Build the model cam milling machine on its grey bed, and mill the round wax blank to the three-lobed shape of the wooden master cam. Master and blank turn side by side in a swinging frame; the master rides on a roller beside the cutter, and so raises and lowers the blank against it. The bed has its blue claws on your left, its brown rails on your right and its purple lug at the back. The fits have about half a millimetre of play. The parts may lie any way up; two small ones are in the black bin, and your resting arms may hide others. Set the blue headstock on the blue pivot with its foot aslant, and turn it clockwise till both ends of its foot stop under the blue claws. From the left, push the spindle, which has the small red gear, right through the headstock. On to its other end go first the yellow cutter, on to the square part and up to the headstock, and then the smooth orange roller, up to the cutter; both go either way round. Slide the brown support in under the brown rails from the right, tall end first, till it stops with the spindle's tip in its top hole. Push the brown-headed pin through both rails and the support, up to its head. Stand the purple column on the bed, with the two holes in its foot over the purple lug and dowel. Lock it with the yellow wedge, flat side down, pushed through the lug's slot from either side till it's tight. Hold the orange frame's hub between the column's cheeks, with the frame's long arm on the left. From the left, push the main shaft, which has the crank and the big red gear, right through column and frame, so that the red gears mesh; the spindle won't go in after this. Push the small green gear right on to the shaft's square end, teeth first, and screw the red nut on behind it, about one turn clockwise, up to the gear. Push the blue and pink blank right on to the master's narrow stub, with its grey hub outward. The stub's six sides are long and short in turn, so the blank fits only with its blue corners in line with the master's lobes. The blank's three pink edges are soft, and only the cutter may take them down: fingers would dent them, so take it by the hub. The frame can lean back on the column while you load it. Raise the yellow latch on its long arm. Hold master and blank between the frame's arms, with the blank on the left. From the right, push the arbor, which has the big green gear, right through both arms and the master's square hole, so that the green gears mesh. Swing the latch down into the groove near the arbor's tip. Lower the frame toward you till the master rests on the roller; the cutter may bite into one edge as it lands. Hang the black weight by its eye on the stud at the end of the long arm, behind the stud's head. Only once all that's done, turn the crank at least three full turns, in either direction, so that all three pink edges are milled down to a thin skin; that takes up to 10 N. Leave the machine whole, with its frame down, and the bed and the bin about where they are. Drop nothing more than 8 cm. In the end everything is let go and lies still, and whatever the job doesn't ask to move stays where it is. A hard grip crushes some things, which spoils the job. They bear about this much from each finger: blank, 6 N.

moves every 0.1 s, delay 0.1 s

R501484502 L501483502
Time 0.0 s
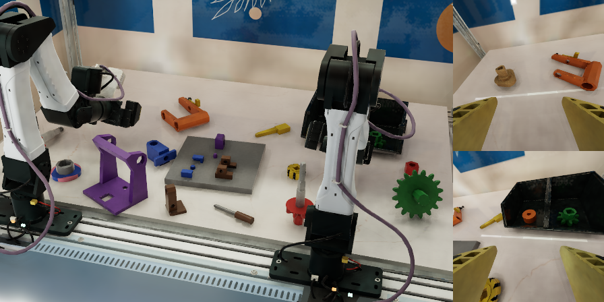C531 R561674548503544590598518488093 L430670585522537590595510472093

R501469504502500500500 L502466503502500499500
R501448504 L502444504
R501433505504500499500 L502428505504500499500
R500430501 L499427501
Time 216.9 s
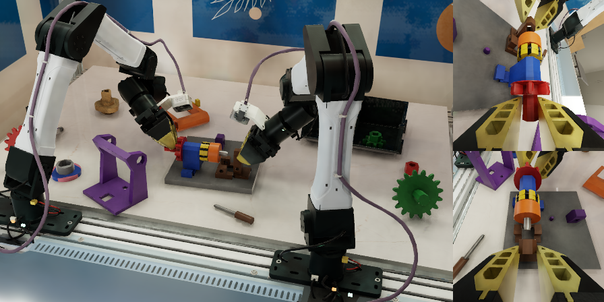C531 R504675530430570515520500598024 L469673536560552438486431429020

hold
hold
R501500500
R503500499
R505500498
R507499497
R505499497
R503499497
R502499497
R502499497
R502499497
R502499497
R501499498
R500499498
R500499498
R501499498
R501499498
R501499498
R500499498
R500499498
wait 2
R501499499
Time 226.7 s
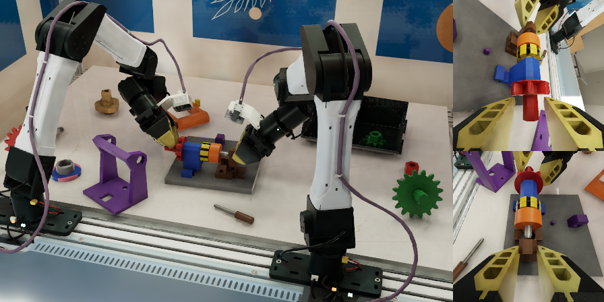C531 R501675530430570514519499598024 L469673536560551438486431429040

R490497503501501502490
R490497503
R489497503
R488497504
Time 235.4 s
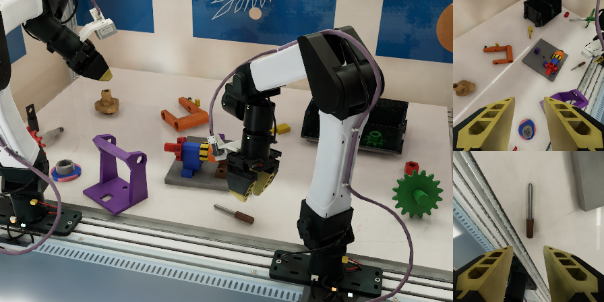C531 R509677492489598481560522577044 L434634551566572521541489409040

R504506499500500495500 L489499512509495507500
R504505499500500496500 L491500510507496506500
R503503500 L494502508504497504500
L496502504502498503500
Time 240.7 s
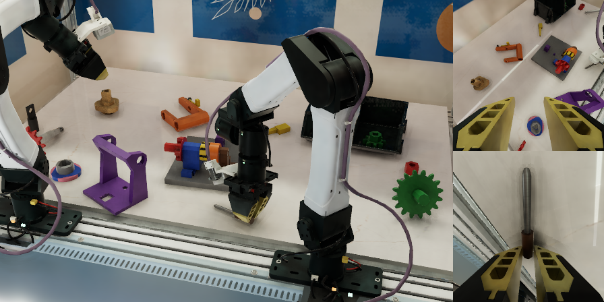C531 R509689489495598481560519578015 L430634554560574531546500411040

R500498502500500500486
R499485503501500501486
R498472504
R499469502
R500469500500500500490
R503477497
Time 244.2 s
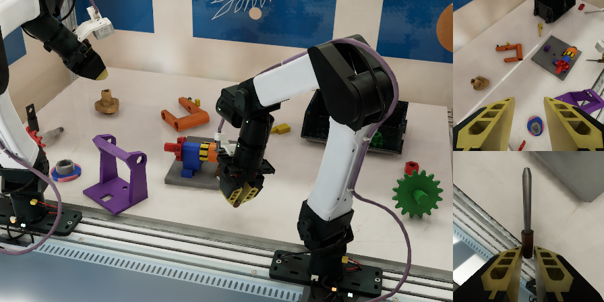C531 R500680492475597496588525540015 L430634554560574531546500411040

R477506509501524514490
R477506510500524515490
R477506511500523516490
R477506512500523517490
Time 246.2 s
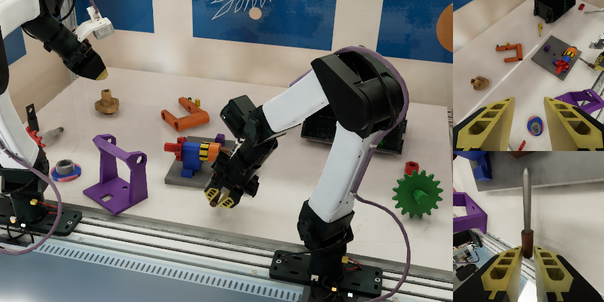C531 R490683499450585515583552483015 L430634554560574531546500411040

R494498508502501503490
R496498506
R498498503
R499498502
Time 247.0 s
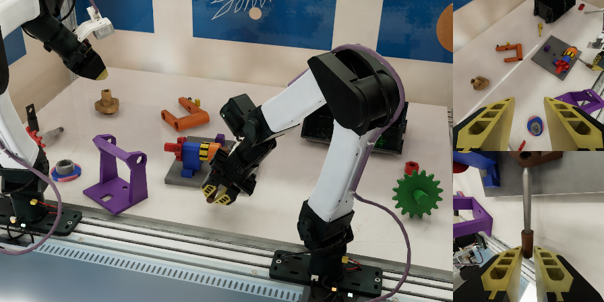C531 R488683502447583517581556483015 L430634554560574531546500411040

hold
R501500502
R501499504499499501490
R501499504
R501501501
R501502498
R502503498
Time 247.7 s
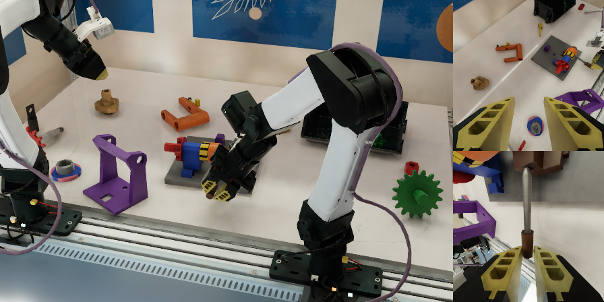C531 R488682503446582517580557482015 L430634554560574531546500411040

R502503499
R502503498
R501502498
R502503497
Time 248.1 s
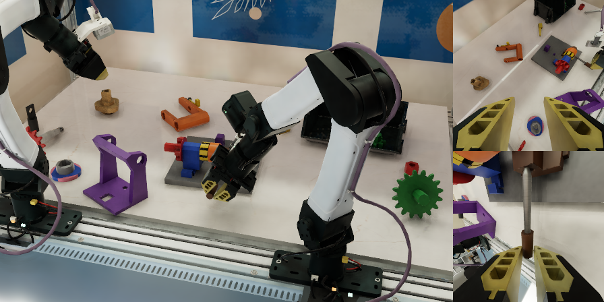C531 R488682504446582517580557482015 L430634554560574531546500411040

R502503497
R502503497
R502503497
R502502497
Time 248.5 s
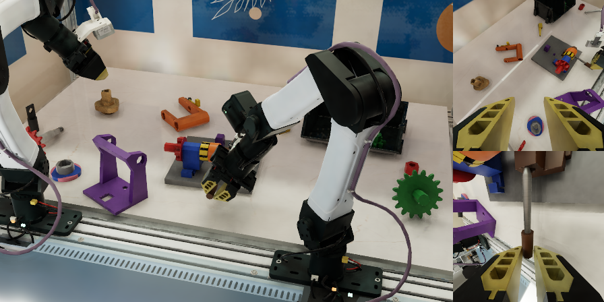C531 R488682504445582517581557484015 L430634554560574531546500411040

R502502497
R501502498
R501501499
hold
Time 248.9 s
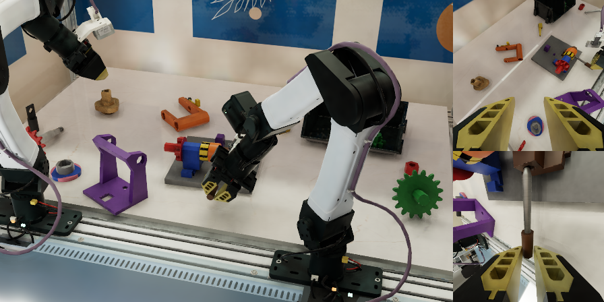C531 R488682503446582516581556484015 L430634554560574531546500411040

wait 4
R500500501
R500500502
R500500502
R500499502
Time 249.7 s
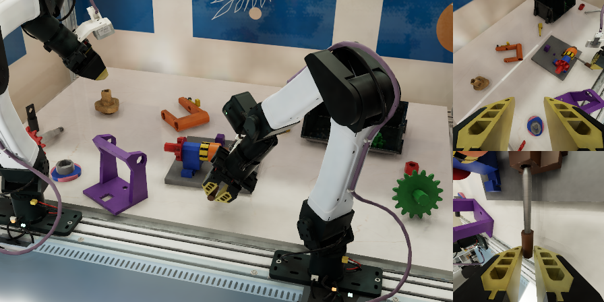C531 R488683503446583516581556483015 L430634554560574531546500411040

R499498503
R499498503
R499499503
R500499502
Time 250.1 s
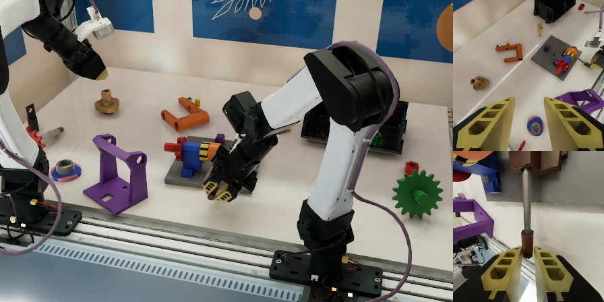C531 R488683504446583516581556483015 L430634554560574531546500411040

R500500502
R501499504
R501499506
R501499509
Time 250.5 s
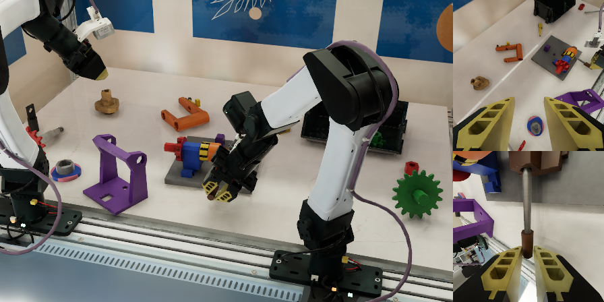C531 R488683504446583515581556483015 L430634554560574531546500411040

R502498512
R502497513503501500490
R502497512503501500490
R503497513504502499490
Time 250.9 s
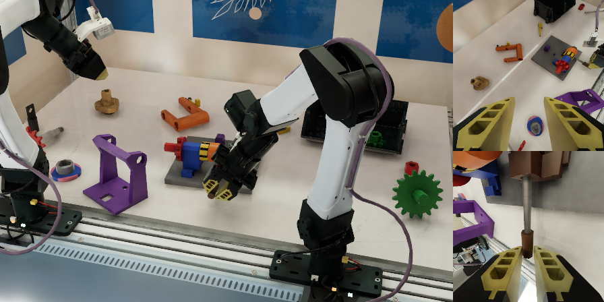C531 R489683505445583513581556483015 L430634554560574531546500411040

R503497516504502499490
R503497517505502499490
R503496516505502499490
R503496515504502499490
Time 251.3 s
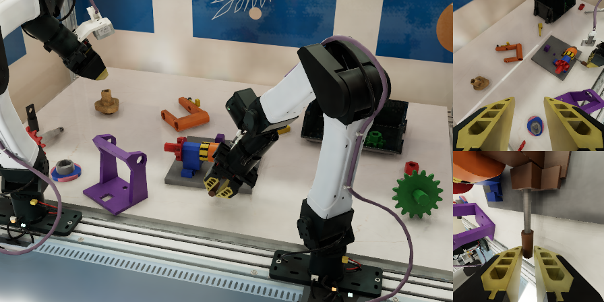C531 R489683508445583514581556483015 L430634554560574531546500411040

R503496516504502499490
R504496517504502499490
R504496517504501499490
R504496517504501499490
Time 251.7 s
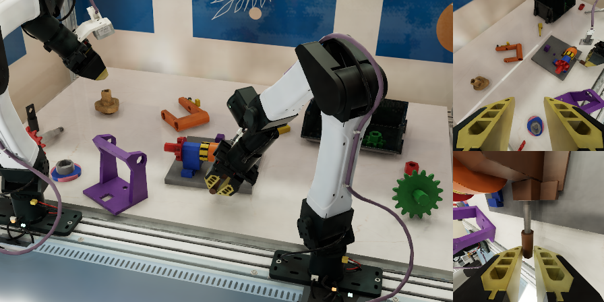C531 R489683510446583514581556483015 L430634554560574531546500411040

R503496516504501499490
R503496516504501500490
R503496516504501500490
R503496516504501500490
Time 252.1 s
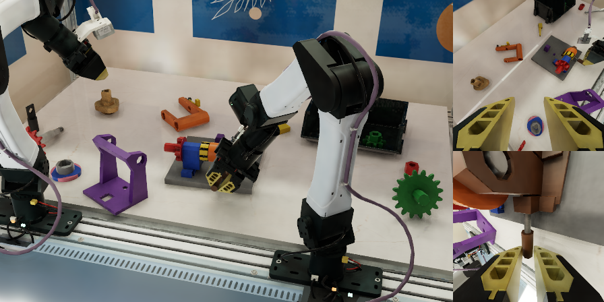C531 R490683512446583514581556483015 L430634554560574531546500411040

R503496516504501499490
R503497516504501499490
R503496515504501499490
R502497515505501500490
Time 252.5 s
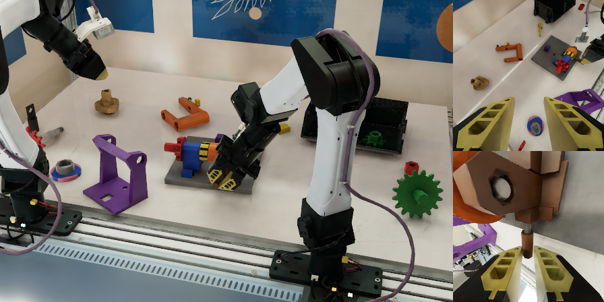C531 R491683514446583513581556483015 L430634554560574531546500411040

R503497517505502500490
R503497518505502499490
R503497519506502499490
R503497518506503499490
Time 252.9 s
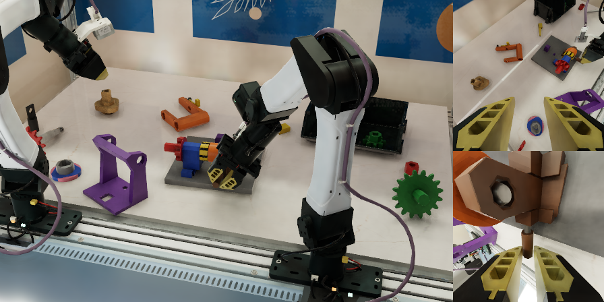C531 R491683515445583512581556483015 L430634554560574531546500411040

R502497518506503499490
R502496520508503499490
R503495522509504499490
R503494524510504499490
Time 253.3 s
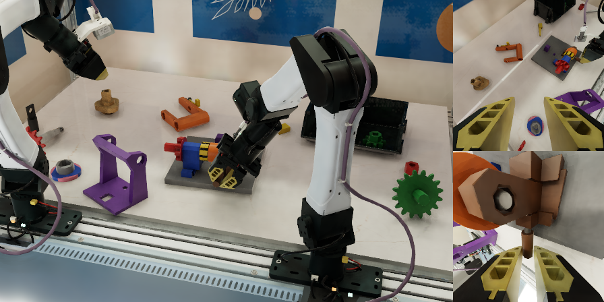C531 R491683516445583512581556483015 L430634554560574531546500411040

R503493526511505499490
R503492529512505499490
R503491531513505499490
R502491530513505499490
R502491530513505499490
R502492527511505499490
R502493524510504499490
R501494521509504499490
R501495518508503499490
R501496516506503500490
R501497514506503499490
R502497515506503499490
R502497515506503499490
R501497515506503499490
R501497515506503499490
R502497515506503499490
R501497514506503499490
R501497514506503500490
R501497513506503500490
R501497513506502500490
R501496515507503499490
R502495518508503499490
R502494518508503499490
R502495519507503499490
R502495521507503499490
R502494521507503499490
R502494521508503499490
R503493523509504499490
R503492526510504499490
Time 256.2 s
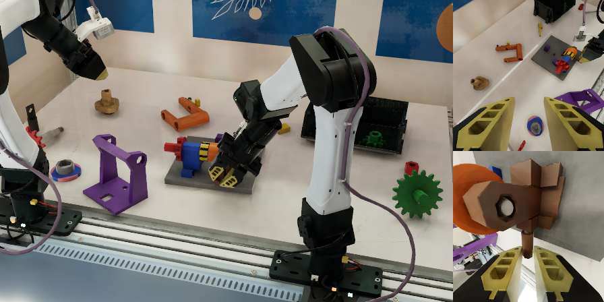C531 R491683517445583512581556483015 L430634554560574531546500411040

R503491528511504499490
R503491529512504499490
R503489531513505499490
R503488533514505499490
R504487536515506499490
R504487537516506499490
R504487536515506499490
R504487536515506499490
R503488532514505499490
R503489529512505499490
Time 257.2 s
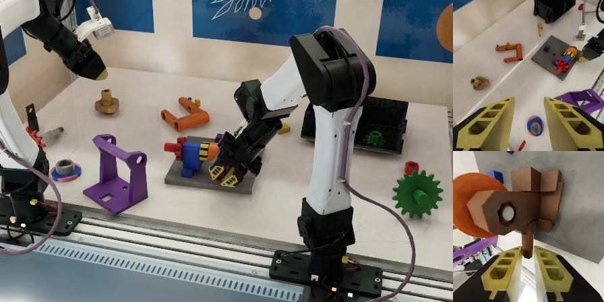C531 R491682518445583513581556483015 L430634554560574531546500411040

R502490525511504499490
R502491522509503499490
R502493519508503499490
R501494516507503499490
R501495513506502499490
R501496510504502499490
R500497508503501499490
R500498507503501499490
R500498507503501499490
R500498507503501499490
R500497507503501499490
R500497507503501499490
R500497507503501499490
R500498507503501499490
R500498507503501499490
R500497507503501499490
R500499504502501500522
R500500501500500500522
R500500499499500500518
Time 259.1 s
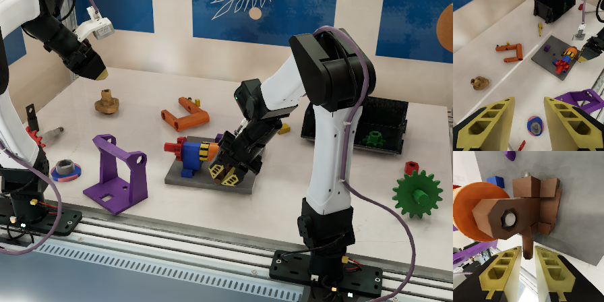C531 R492682521446582518581556484026 L430634554560574531546500411040

R500506484493498500500
R500509478491497500500
R499509477491497500500
R499509477491497500500
R499509477491497500500
R500509478491497500500
R500509479491497500500
R501509479491498500500
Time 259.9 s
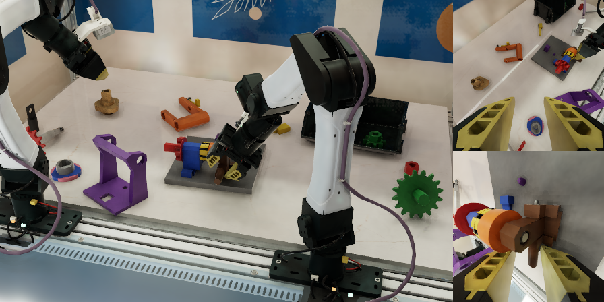C531 R492680524446581522581557485035 L430634554560574531546500411040

R500508481492498500500
R500506485494498500500
R498502492496498501500
R498500496
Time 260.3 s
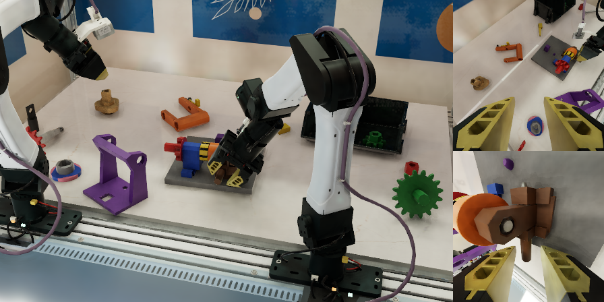C531 R493683519447583516581556482035 L430634554560574531546500411040

R498499498
hold
hold
hold
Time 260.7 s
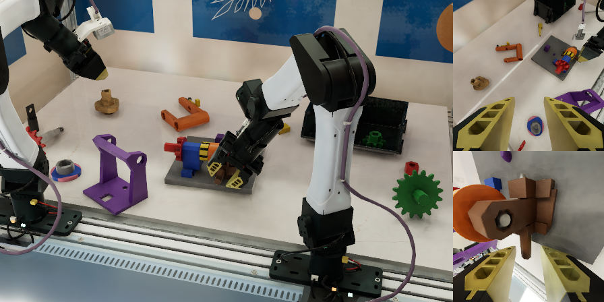C531 R492683518446583514581556482035 L430634554560574531546500411040

R499500502
R499500502
R500499502
R500499502
R500499502
R500499502
R500499502
R500499502
R500499502
R504477508505499501500
R508456514509498502500
R504454513510491501500
R500460508509486499500
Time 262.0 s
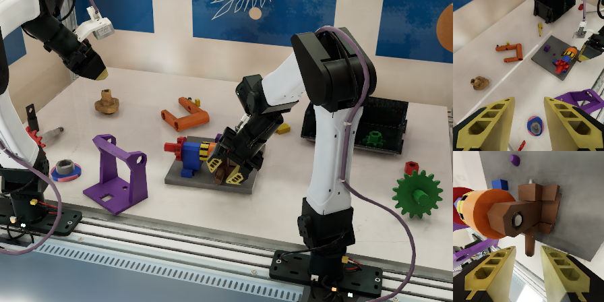C531 R492676522445582516581557488035 L430634554560574531546500411040

R494471500507480497500
R492478495505477495500
R490481495506476495500
R488484495506475495500
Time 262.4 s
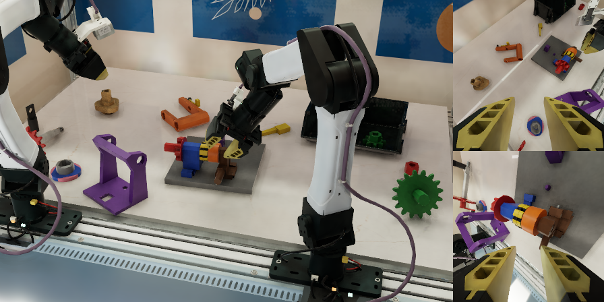C531 R490667524444582515583555507035 L430634554560574531546500411040

R488485494506475495500
R488485496506475496500
R487485495506475496500
R487485495506475497500
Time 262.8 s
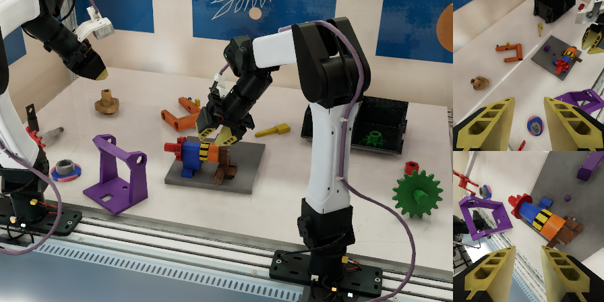C531 R485661525445583507580550535035 L430634554560574531546500411040

R488485493506475497500
R488485493506475497500
R489486492506475498500
R489486492506475498500
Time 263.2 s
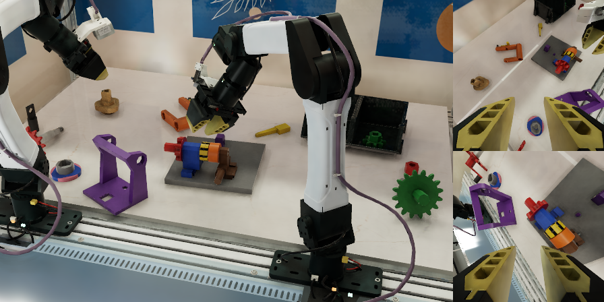C531 R481656526446584502571544555035 L430634554560574531546500411040

R489487491506475498500
R489487490506475498500
R489489489506475499500
R490491489505475499500
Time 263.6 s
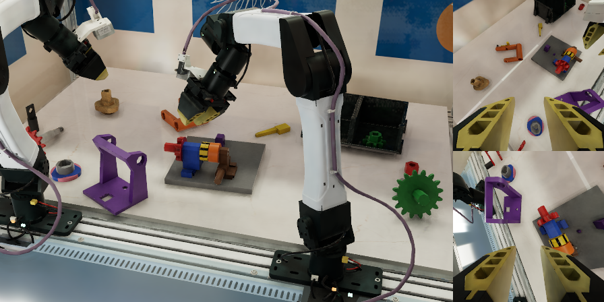C531 R476652526447585497556537574035 L430634554560574531546500411040

R490494489505475499500
R489496489505475499500
R489498488505474499500
R489499488505474500500
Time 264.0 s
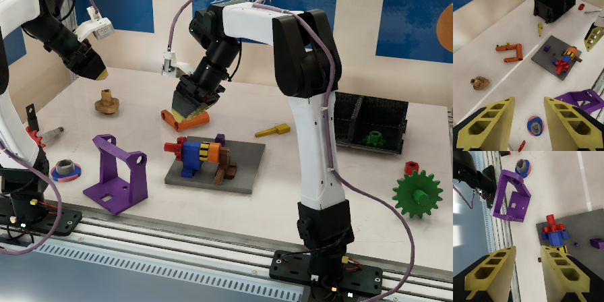C531 R472649525449586492536530588035 L430634554560574531546500411040

R489502489505475500500
R489503489505475501500
R489504489505475501500
R489505490505475501500
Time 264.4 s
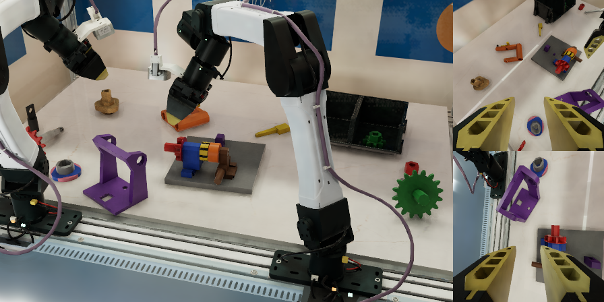C531 R468650523452586486509521597035 L430634554560574531546500411040

R489506489504475501500
R489506489504475502500
R489507488504474502500
R489507487504474502500
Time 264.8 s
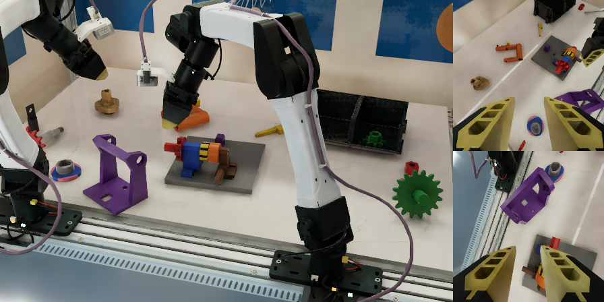C531 R464652522455587481485514598035 L430634554560574531546500411040

R489507487503474502500
R489508486503475503500
R490509486503475503500
R490509485502475503500
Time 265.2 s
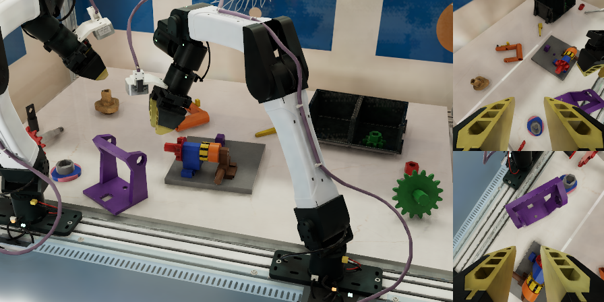C531 R459655520458587476460506591035 L430634554560574531546500411040

R488509485502475503500
R488510484502475503500
R492511483501477502500
R495511483499478502500
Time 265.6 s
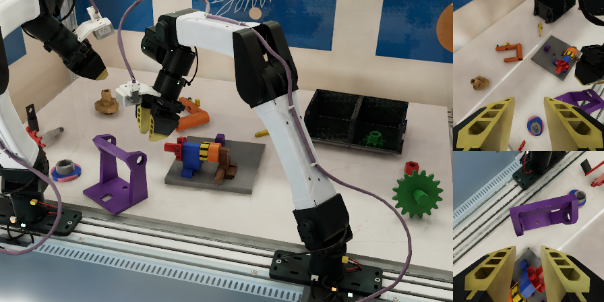C531 R455658519460587472441499581035 L430634554560574531546500411040

R499510485498484501500
R501510486496490499500
R502510485495494498500
R502511485494496498500
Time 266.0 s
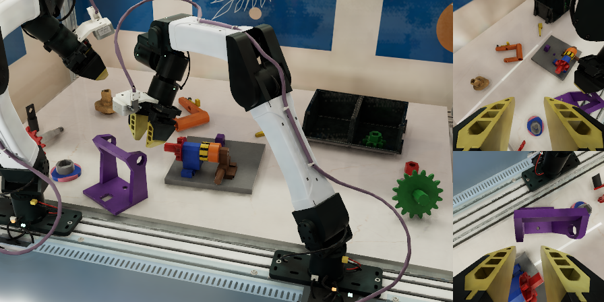C531 R453660517462588469429494570035 L430634554560574531546500411040

R502514485494497497500
R503516485493498497500
R502514487494498497500
R501511490495499498500
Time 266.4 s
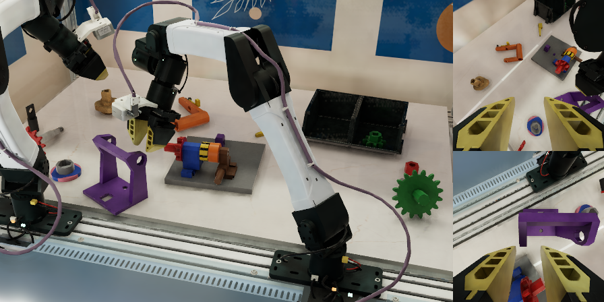C531 R454662515465587467427496568035 L430634554560574531546500411040

R501508492495500499500
R502508493495500498500
R502508492495500498500
R502507493495500498500
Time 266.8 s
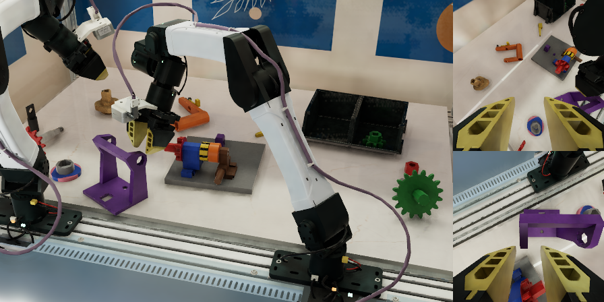C531 R453663514465587467426496567035 L430634554560574531546500411040

R502507493495500498500
R502505494496500498500
R502502495
R502500496
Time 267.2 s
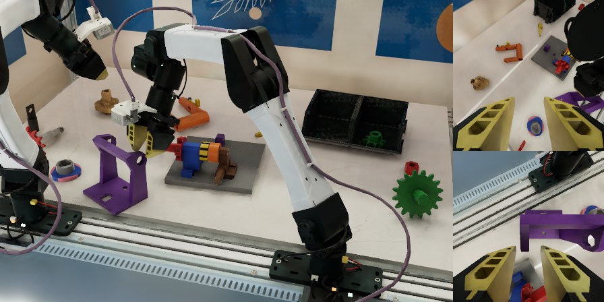C531 R453664513465587464426498567035 L430634554560574531546500411040

R502499496
R502499498
R502499499
hold
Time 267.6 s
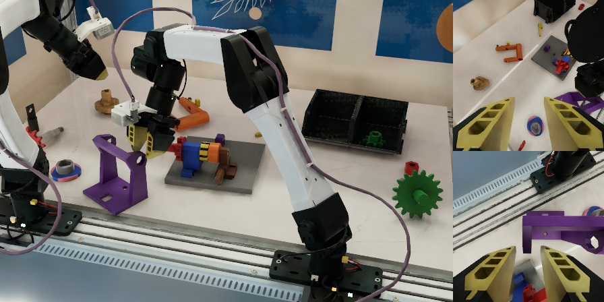C531 R454664512466586463426500567035 L430634554560574531546500411040

hold
hold
hold
hold
R499499501501500501486
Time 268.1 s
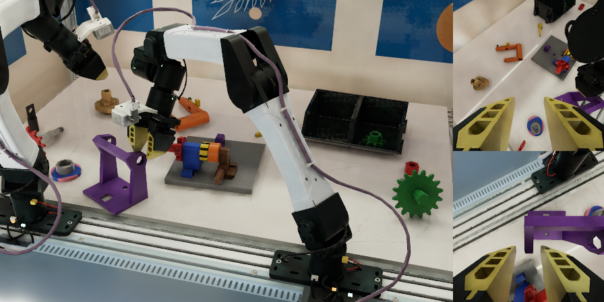C531 R454664512467586462426501567035 L430634554560574531546500411040

R499499502501500501486
R499499502501500501492
R499500501
R499500501
